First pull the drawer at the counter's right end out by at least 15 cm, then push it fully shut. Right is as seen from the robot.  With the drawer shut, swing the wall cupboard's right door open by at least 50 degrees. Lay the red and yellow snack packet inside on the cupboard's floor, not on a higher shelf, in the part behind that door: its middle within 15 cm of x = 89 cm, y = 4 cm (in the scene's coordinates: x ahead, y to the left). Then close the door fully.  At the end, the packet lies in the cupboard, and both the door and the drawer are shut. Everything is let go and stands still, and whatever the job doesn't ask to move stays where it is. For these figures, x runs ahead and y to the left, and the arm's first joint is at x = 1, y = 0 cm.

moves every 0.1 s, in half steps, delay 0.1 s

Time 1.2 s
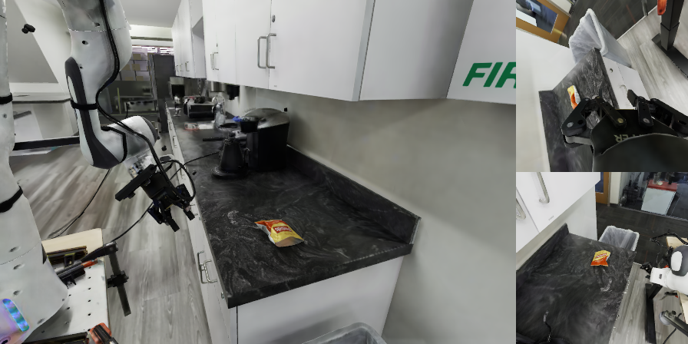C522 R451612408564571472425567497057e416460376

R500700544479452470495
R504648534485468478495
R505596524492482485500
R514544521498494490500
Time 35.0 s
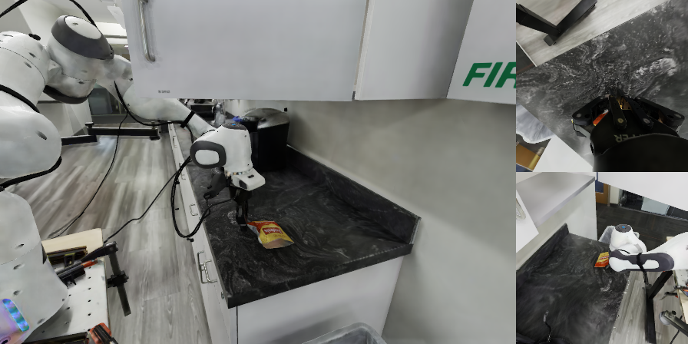C522 R495622429508600502505497600004e389495416

R485450505500500500495
R479428505
R468412503
R460428496500502506500
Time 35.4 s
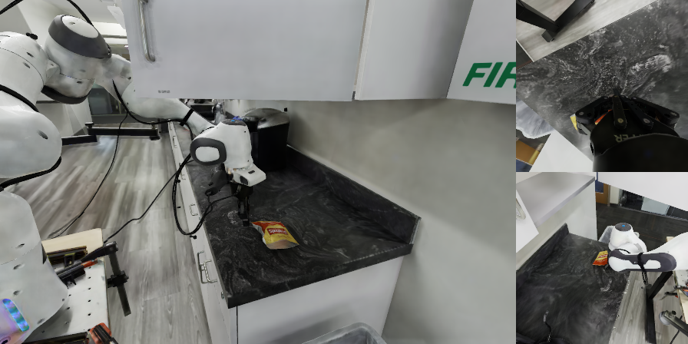C522 R497617431512599503503497600000e387494415

R456452489500504508500
R458474483499506510500
R464484477498506511500
R468486479496506510500
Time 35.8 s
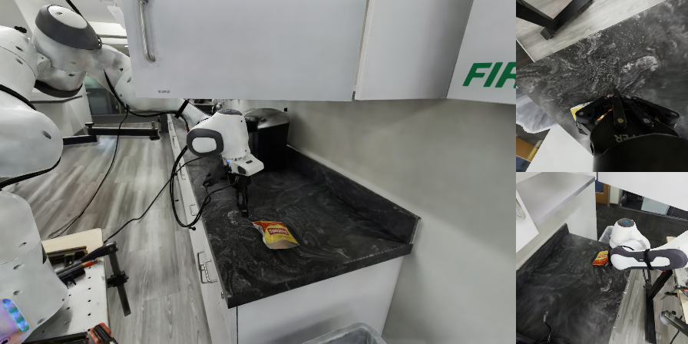C522 R495612432512599504502495600000e385491413

R468486481496506510500
R473486488497506509500
R479488494500504506500
R486494498
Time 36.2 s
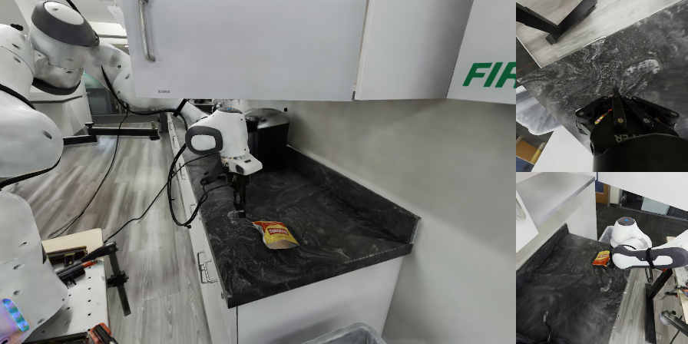C522 R492611430509600502505497600000e384489412

R494498497
hold
R504502501
R504502501
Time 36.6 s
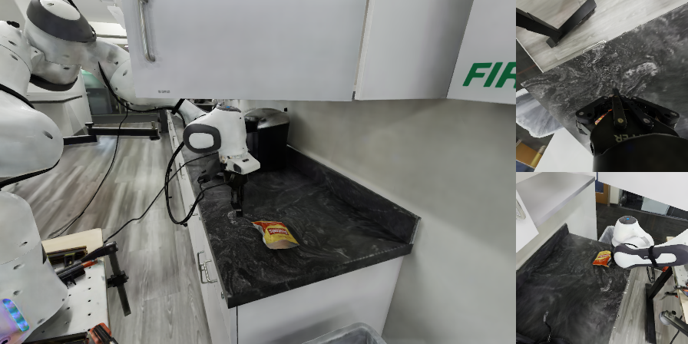C522 R491610430508600503506497600000e384487412

R504502501
R504502501
R504502501
R504502501
R504502501
R504502501
R518502501500504500515
R531502499500508500515
R544500497500512500529
R552502494500512500520
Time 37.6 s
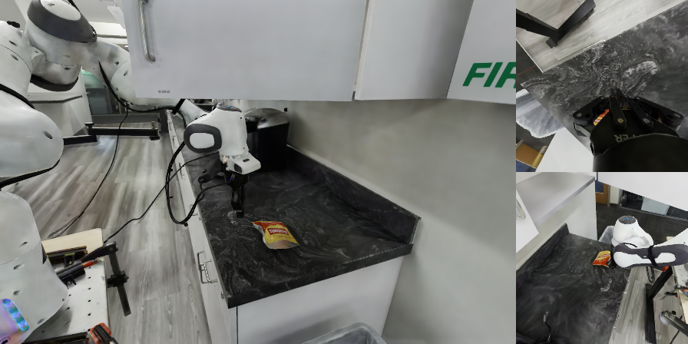C522 R493610430508600503508496600015e385488412

R555502494500514500531
R556502495500514500526
R555502497500514500533
R554504498500514500524
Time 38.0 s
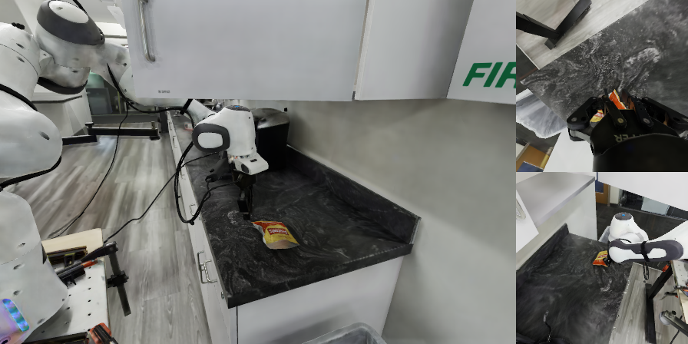C522 R500609428509600503515496599047e389490413

R550514500499512501526
R545524501499512501517
R535546503499508501508
R526568505
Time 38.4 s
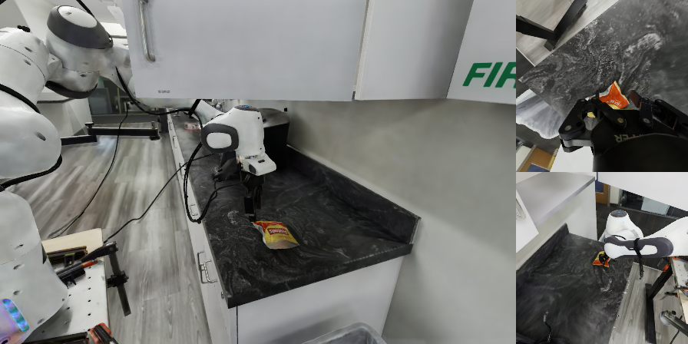C522 R505610427508600502521496598073e394493414

R520576508
R520576511
R520554513
R520534513504502496500
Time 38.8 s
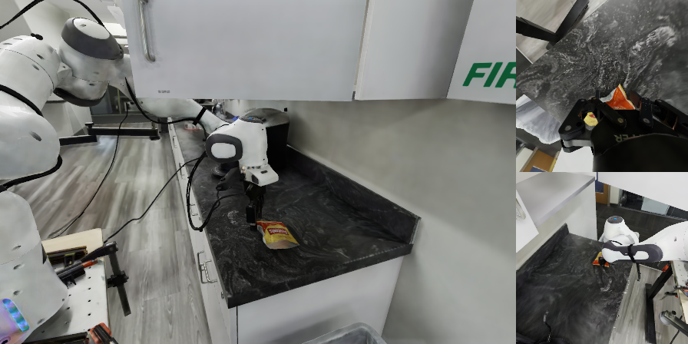C522 R505620426506600500522499598073e397498416

R522516515505502494500
R519508515507502495500
R519506515507502495500
R517508513507502495500
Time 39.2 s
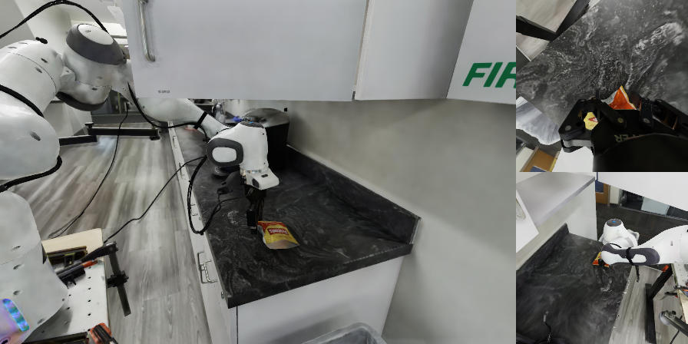C522 R506621427506600500522499598073e398500417

R516508509505502494500
R510508507
R506504503
hold
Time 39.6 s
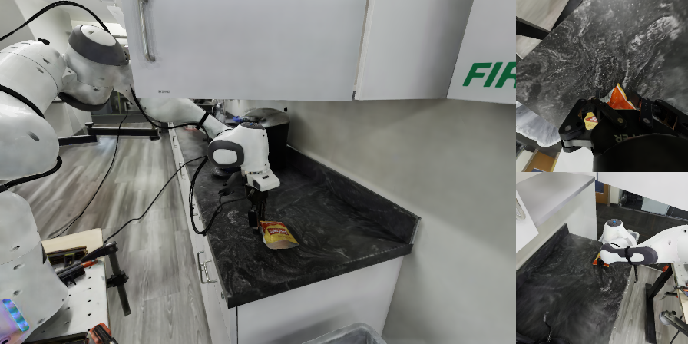C522 R508622428508600502524496597073e399500417

hold
hold
hold
hold
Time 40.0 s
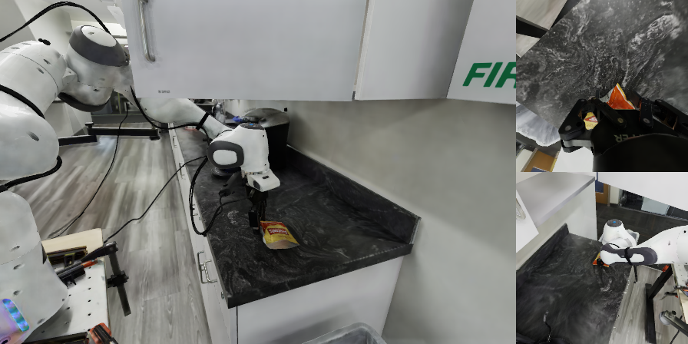C522 R508622428508600502523496597073e399500417

R499500499500498500460
R499500499500498500460
R499500499500500500460
R499500499500500500460
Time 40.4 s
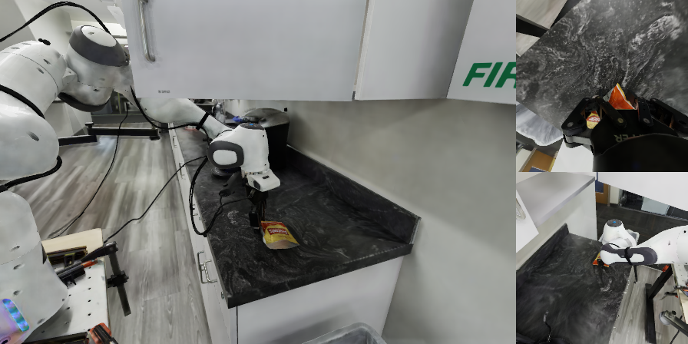C522 R508622428508600503522496597051e399500417

R499500499500500500460
R499500499500500500460
R499500499500500500467
R499502499500500500477
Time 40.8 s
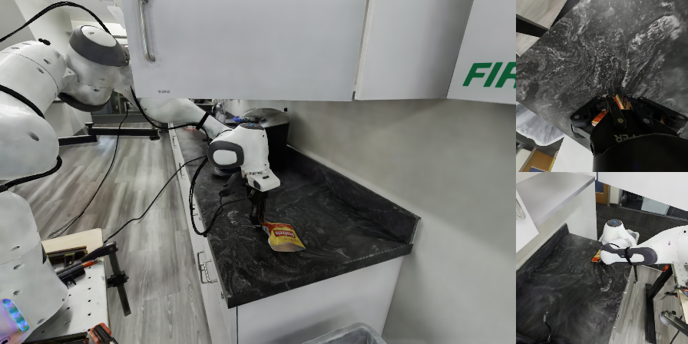C522 R508622429508600503522496597014e399500417

R493478499499500501486
R486456501499500501495
R479432502
R470416503
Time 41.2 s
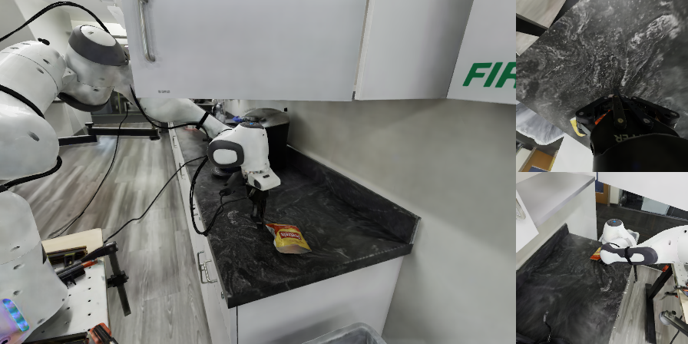C522 R509619429510599503522495598000e397499417

R465432500
R463454496500504508500
R466474490499506510500
R471484487497506509500
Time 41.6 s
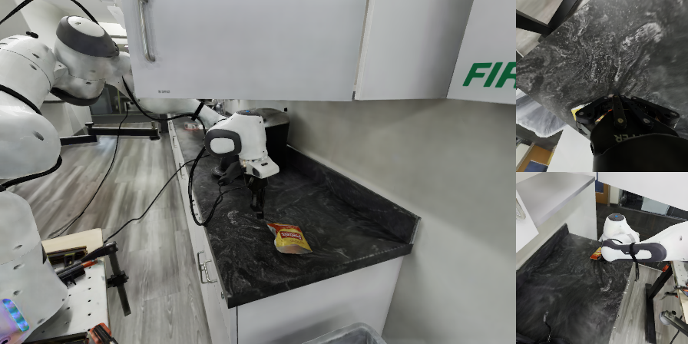C522 R508612431512599504520494598000e394496416

R474488487497504509500
R474486490497504509500
R479486494499504507500
R484488499500504506500
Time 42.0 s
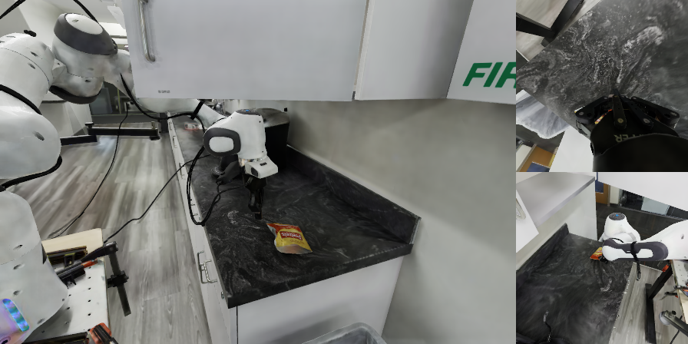C522 R506611429509600503521495598000e394494415

R492494500
R496498499
hold
hold
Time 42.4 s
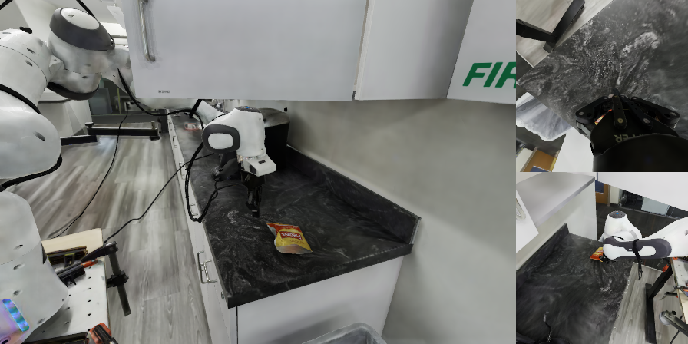C522 R504610429508600503523495597000e393493414

R503502500
R504502501
R504502501
R504502501
R504502501
R504502501
R504502501
R509496487484480494514
R517488472471462487513
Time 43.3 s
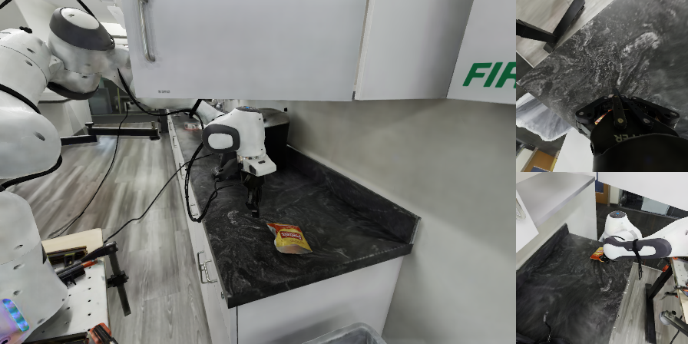C522 R504610428508600502522497598002e392493414

R524482462461446480525
R531478458455438475516
R534480455452434472527
R535480448451434471520
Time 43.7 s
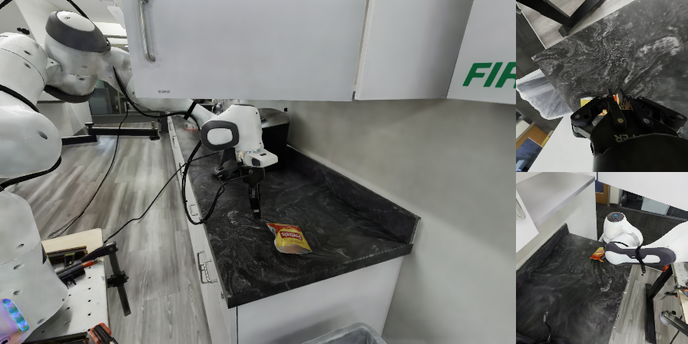C522 R507607424516598486496515599029e388496416

R533482446451434471521
R533482444451434471512
R532486448451434474517
R531488449452436475510
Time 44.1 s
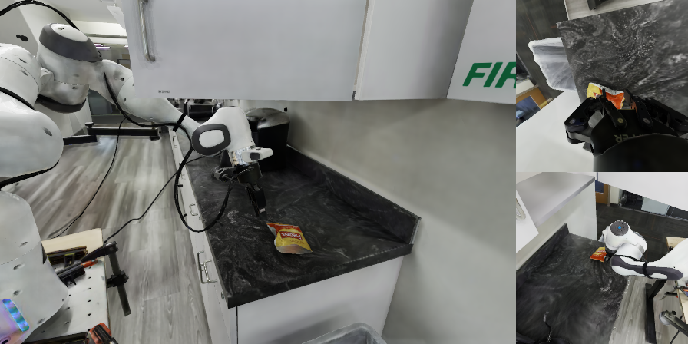C522 R510605418534590473469538587050e380502417

R528496455454438476511
R525502458454438476505
R523510461454440476500
R520512464457442476500
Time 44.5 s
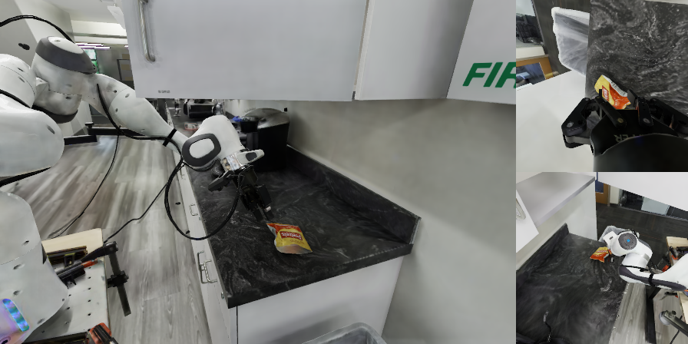C522 R513605413551579467451558565061e375509418

R520514467457442476500
R519514468457444476500
R517512470458444478500
R517512472458444478500
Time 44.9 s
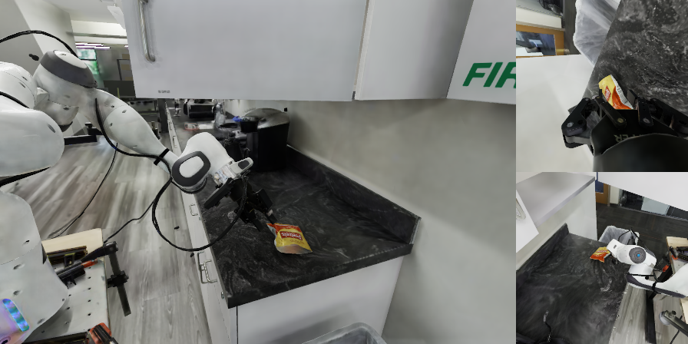C522 R514609410568567469444574537061e373515419

R520512472458444478500
R522514471460446479500
R519506477470462486500
R515500484481478491500
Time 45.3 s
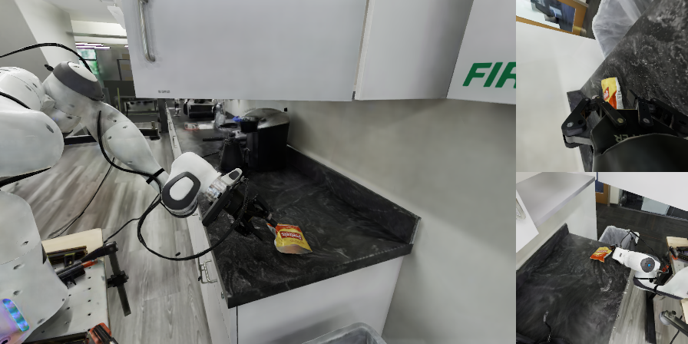C522 R516613406580555476445583508061e375520420

R511490494490486493500
R506488503494490495500
R504490501496492496500
R503492500497494497500
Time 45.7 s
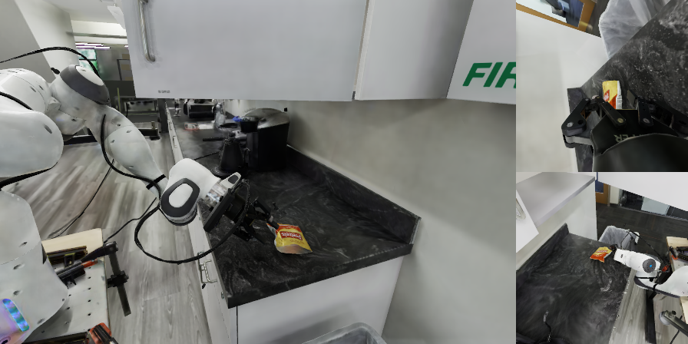C522 R517612406582553477446584503061e377521421

R503494497
R503496494
R500496494
hold
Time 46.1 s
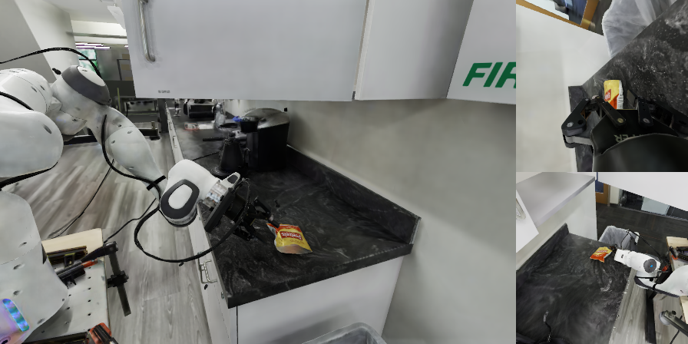C522 R518612405583551478448585500061e378521421

R497498500
R494500503
R496500502
hold
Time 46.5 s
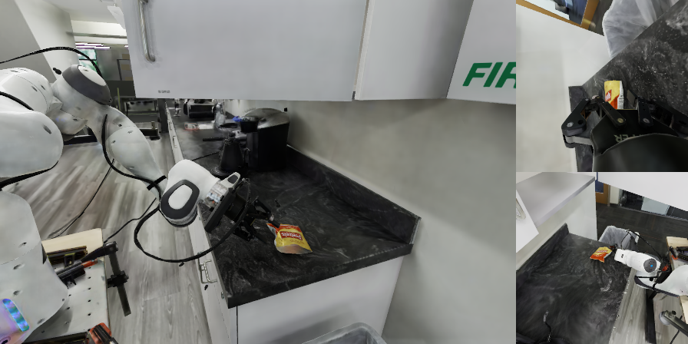C522 R517611406583552478447585501061e378520421

hold
hold
hold
hold
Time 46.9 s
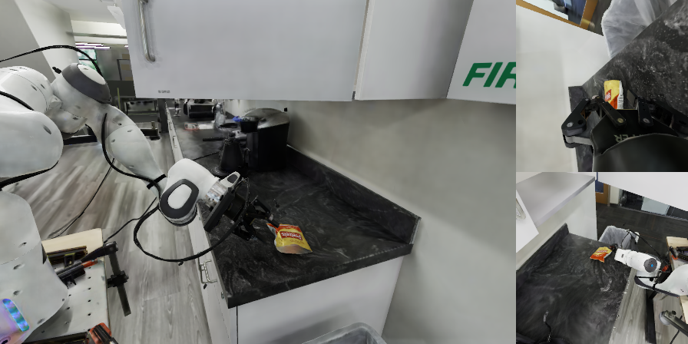C522 R517611405583552478447585501061e379520421

hold
R510510504497498500500
R520520508
R532528513496496499500
R542532517494496497500
R547532517494494497496
R546532515494494497500
